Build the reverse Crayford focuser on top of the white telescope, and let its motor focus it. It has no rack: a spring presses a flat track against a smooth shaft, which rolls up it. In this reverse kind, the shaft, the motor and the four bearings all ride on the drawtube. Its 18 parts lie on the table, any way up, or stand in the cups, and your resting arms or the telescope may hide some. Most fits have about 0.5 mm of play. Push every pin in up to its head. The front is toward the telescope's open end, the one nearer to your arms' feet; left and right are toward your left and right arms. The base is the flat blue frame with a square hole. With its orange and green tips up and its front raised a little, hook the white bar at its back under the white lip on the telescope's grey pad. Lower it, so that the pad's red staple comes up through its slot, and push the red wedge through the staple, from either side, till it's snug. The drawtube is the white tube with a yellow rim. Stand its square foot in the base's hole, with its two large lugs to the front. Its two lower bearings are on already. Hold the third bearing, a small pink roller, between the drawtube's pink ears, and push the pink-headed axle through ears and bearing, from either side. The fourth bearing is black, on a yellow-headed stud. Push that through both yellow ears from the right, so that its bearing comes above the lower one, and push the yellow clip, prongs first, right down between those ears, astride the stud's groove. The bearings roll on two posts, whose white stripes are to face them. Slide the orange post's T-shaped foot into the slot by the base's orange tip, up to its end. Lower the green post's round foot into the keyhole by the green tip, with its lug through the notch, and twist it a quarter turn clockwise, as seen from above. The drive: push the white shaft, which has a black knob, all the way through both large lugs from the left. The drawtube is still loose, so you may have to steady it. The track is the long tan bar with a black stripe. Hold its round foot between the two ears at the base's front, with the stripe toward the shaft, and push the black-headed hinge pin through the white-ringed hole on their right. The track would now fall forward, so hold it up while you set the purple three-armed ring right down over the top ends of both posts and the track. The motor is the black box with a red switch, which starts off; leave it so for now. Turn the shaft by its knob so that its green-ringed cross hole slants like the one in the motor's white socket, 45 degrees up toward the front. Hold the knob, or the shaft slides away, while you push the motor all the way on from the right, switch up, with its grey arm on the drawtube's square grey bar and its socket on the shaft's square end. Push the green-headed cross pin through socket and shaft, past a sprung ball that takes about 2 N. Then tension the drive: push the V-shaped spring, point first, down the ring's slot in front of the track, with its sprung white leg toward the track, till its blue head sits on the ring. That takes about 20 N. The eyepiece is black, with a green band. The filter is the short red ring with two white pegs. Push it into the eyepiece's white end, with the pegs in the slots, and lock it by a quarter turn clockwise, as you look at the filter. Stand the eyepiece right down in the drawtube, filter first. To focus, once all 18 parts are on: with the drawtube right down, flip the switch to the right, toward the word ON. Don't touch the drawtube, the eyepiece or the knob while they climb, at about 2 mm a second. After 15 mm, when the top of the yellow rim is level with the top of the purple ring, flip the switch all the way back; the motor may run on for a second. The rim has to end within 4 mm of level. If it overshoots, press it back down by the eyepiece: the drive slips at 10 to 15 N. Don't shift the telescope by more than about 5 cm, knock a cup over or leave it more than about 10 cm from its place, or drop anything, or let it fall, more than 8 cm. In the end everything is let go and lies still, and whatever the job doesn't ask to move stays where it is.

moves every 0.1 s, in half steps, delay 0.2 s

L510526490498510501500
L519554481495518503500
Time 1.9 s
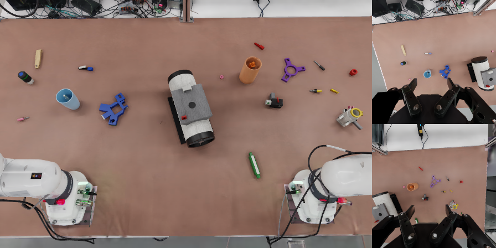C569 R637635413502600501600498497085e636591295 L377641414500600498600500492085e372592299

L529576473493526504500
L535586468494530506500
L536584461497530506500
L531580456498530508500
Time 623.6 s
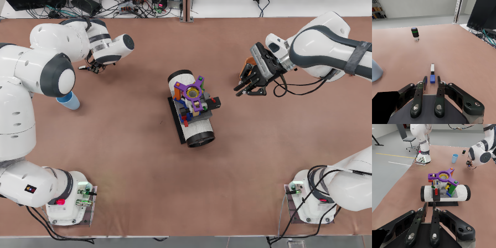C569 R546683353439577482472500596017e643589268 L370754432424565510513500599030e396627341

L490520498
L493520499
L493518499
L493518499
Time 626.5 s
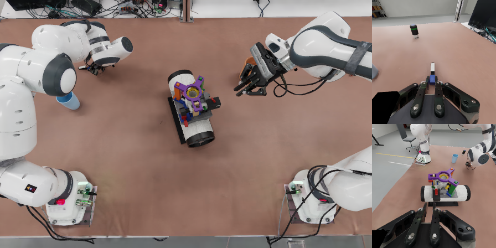C569 R546682353439577482472500596017e644589268 L368758432424565510513500599015e396630342

L500500500498500501485
hold
hold
hold
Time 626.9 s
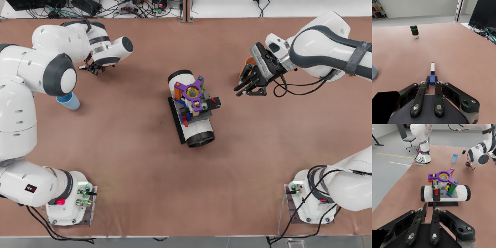C569 R546682353439577482472500596017e644589268 L368758432424564509512500599015e396630342

hold
hold
hold
L502468499501502497490
L504434500
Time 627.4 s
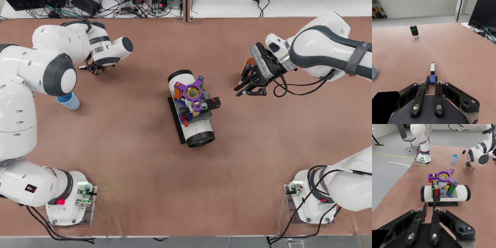C569 R546682353439577482472500596017e644589268 L368758432424564509513501599015e396630342

L509390495495506491490
L512352489492508486490
L520330473488510482490
L522326456486510478490
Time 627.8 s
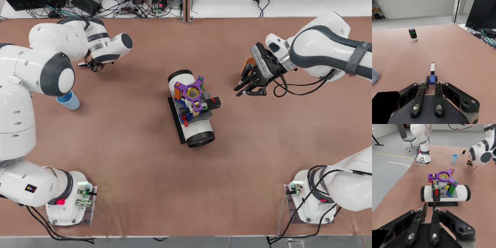C569 R546682353439577482472500596017e644589268 L369751435425565511516502599015e395626340

L528334442483512477490
L535344434483512477490
L546356430483512477490
L553362429483512477490
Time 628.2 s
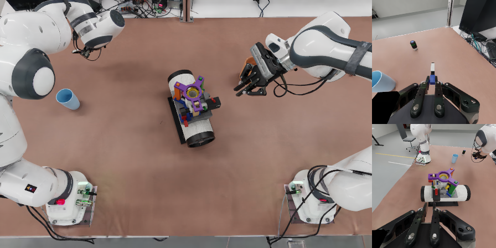C569 R546682353439577482472500596017e644589268 L373723434431572511524507597015e390611328

L561368427483514477490
L567372426485514476490
L575376424485514476490
L578380422485514476490
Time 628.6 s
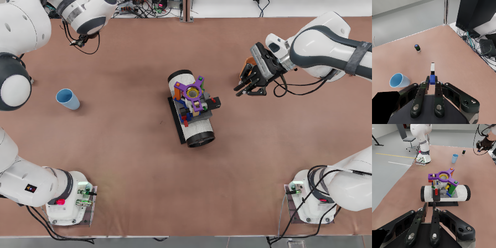C569 R546682353439577482472500596017e644589268 L382702428439579509531513594015e386601316

L586384420484514479490
L590386422484514479490
L597392423484514479490
L601396426486514478490
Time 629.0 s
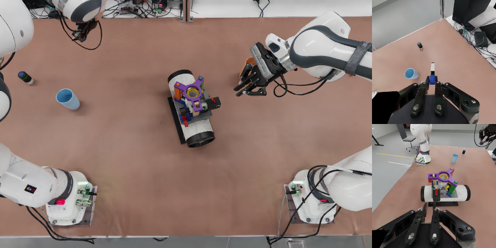C569 R546682353439577482472500596017e644589268 L392686420447584507539517591015e384596307

L603402426486514478490
L605406425486514478490
L609410424484514479490
L613414423484516479490
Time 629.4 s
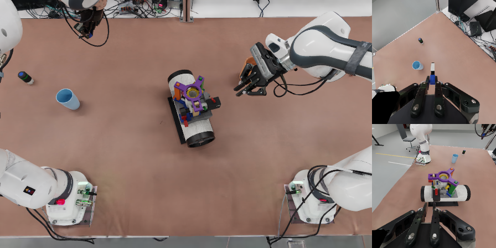C569 R546682353439577482472500596017e644589268 L409668408456590504548520585015e384593300

L604428431487514480490
L592440439488512482490
L581448443489510483490
L557464458491506487490
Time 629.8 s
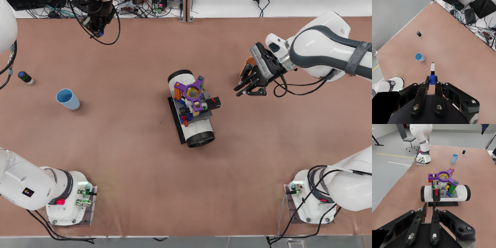C569 R546682353439577482472500596017e644589268 L425657398464593500557522579015e385592298

L558466460491506487490
L565468456491506487490
L576464452490508485490
L564472463492506489490
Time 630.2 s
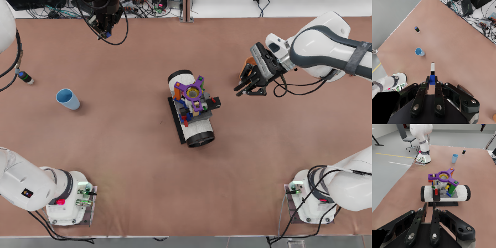C569 R546682353439577482472500596017e644589268 L432652393468595498561522576015e386592297

L567474464491506487490
L572476461491506487490
L583474456488508486490
L568480466492506489490
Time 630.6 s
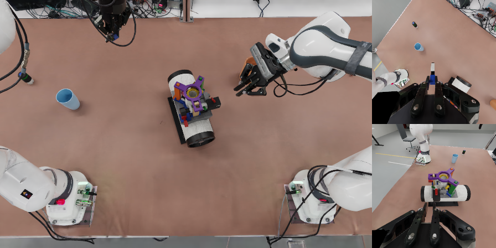C569 R546682353439577482472500596017e644589268 L441648386473596495565522573015e387593297

L572480466491506487490
L577480461488506486490
L585478455487508484490
L568484466490506490490
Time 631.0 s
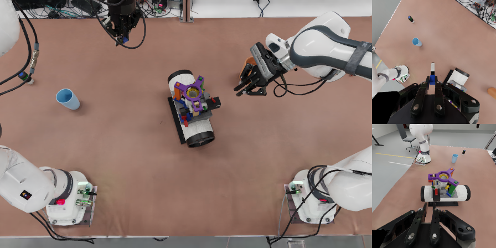C569 R546682353439577482472500596017e644589268 L451644380478597492569521569015e389593297

L572486466492506489490
L579488460489506488490
L588486453487508484490
L571488462489506488490
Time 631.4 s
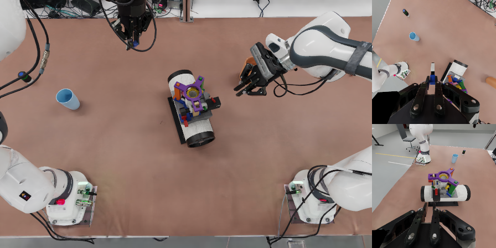C569 R546682353439577482472500596017e644589268 L462642373483598488574521564015e392594299

L572492461489506488490
L578494458488506486490
L589496450487508484490
L572496461489504488490
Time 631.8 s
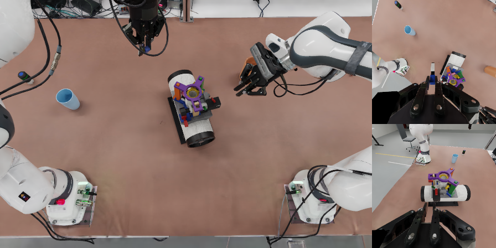C569 R546682353439577482472500596017e644589268 L470641368487598484578520559015e395596300

L574500460489506488490
L578504456488506486490
L587508451486508483490
L572506461488506486490
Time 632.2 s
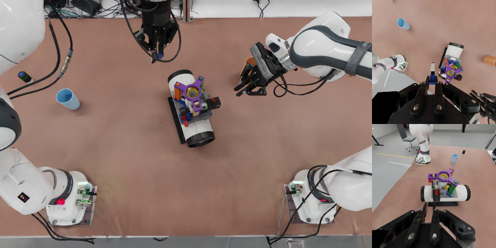C569 R546682353439577482472500596017e644589268 L481641361492597479583518553015e398597302

L576514464490506485490
L579520462488508482490
L590528456486510478490
L571524467489508483490
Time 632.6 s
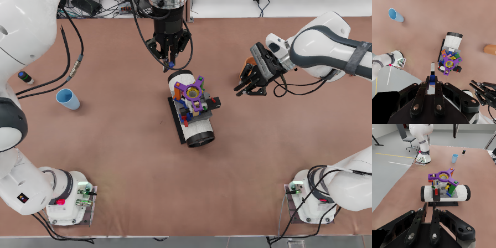C569 R546682353439577482472500596017e644589268 L489643355496596474586517548015e400599303

L566536467489508483490
L565546465487510480490
L570556458483512477490
L554546464487508484490
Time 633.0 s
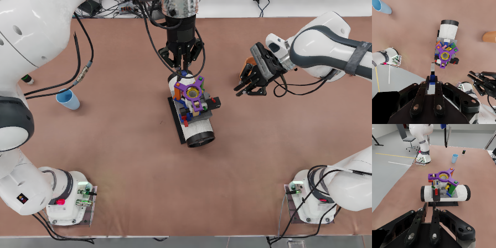C569 R546682353439577482472500596017e644589268 L500648349502594467590512541015e403600304

L543554470487508484490
L538554473489506483490
L534554475489506483490
L525546480491504487490
